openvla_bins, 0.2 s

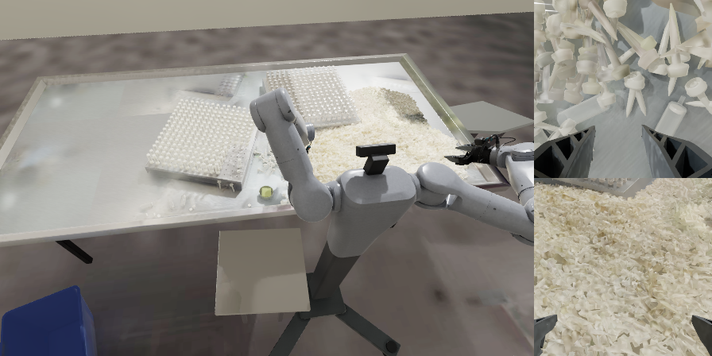R 792 -109 1216, -48 -17 86, 80 -48 36, 82. L 85 -41 1312, -16 51 85, 33 84 -44, 29. Camera 1103, 1 -60 -80

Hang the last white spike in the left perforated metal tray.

128 128 128 128 128 128 254 136 130 131 118 124 140 93
